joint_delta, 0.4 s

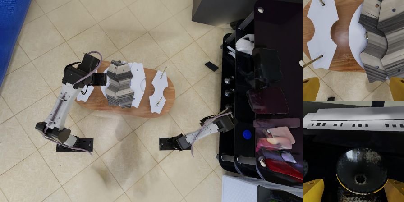R joints -61 138 36 78 21 8, 162 -720 116, 10 -93 -37, -99 -11 1, 68. L joints -25 97 110 -84 -3 -21, 329 170 429, 32 -9 -94, -5 -100 8, 77. Camera -14 -4 1370, 24 -12 -96, -1 -99 12

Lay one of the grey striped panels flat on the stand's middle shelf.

R500500500500500500501 L366699646491480302501
